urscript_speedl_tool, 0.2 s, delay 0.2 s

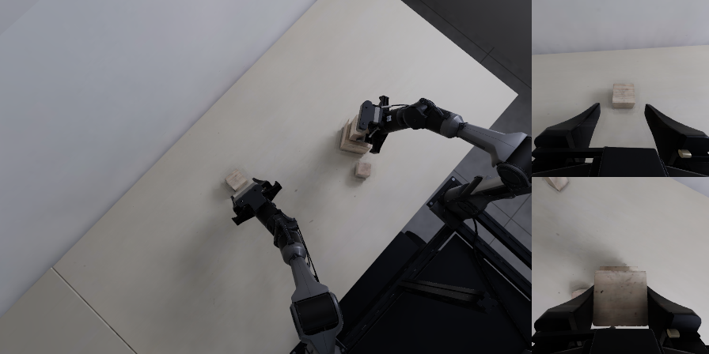R 285 1204 358, -42 90 9, 22 0 98, 60. L -57 1237 180, -50 65 58, 76 0 65, 75. Camera 1321, 0 98 18, 100 0 0

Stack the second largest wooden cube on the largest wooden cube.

speedl(in_tool([0.003, 0.004, -0.006, -0.03, 0.03, 0.04]), a=5) # right
rq_move(187) # right
speedl(in_tool([0.000, 0.000, 0.000, 0.00, 0.00, 0.00]), a=5) # left
rq_move(63) # left
